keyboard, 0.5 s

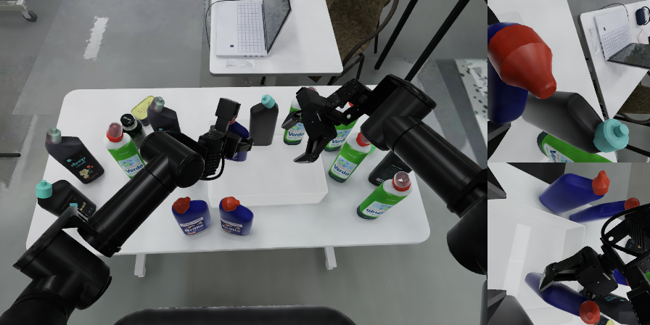R 131 652 400, -64 75 -15, -23 0 97, 97. L -8 726 480, 30 67 68, 91 1 -41, 86. Camera 851, 2 88 47, 100 -2 0

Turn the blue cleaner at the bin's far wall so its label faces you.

R> x1 L> a15 w15 q10 x41
